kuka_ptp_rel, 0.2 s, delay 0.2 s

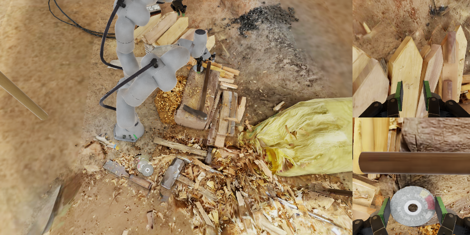R joints 3 33 44 -101 -32 122 72, 509 223 153, 7 -6 -100, -21 -98 4, 77. L joints 20 6 34 -114 -20 131 10, 405 674 282, 29 7 -95, 81 -56 21, 37. Camera 260 -875 1524, 3 45 -89, 100 -7 0

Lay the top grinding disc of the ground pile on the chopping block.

R: PTP_REL {A1 0.21, A2 -0.16, A3 -0.27, A4 -0.15, A5 0.00, A6 0.24, A7 -0.01}
R: GRIP(66.4)
L: GRIP(36.5)
